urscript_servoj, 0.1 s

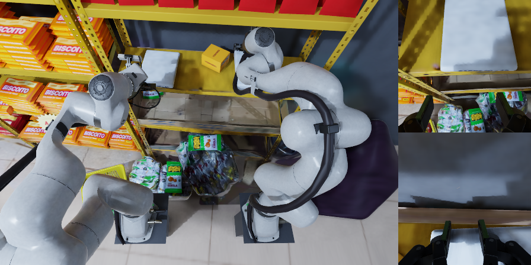R joints -53 5 60 -117 -27 161 31, 709 -225 43, 68 -1 -73, -2 -100 0, 44. L joints -16 -53 9 -158 16 147 -12, 434 256 83, 66 -6 -75, -8 -100 1, 91. Camera -174 20 791, 47 -1 -88, -1 -100 1
servoj([-0.9277, 0.0848, 1.0492, -2.0410, -0.4730, 2.8036, 0.5334]) # right
rq_move(131) # right
servoj([-0.2796, -0.9184, 0.1583, -2.7536, 0.2865, 2.5591, -0.2080]) # left
rq_move(0) # left

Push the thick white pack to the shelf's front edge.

servoj([-0.8920, 0.0971, 1.0180, -2.0308, -0.5784, 2.8474, 0.6233]) # right
servoj([-0.2621, -1.0013, 0.1268, -2.7768, 0.2971, 2.5409, -0.2263]) # left
rq_move(1) # left
